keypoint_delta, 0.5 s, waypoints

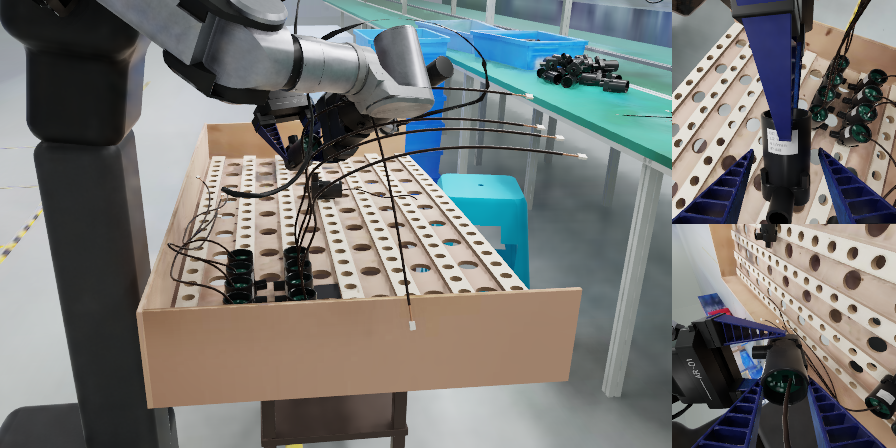R -47 300 1139, -46 55 70, 16 82 -54, 43. L -63 319 1166, 40 71 -58, -83 0 -57, 69. Camera 558, 0 37 93, 100 0 0

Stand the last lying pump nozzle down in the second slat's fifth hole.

R516480485500555459492482506 L471459556501500495511501514
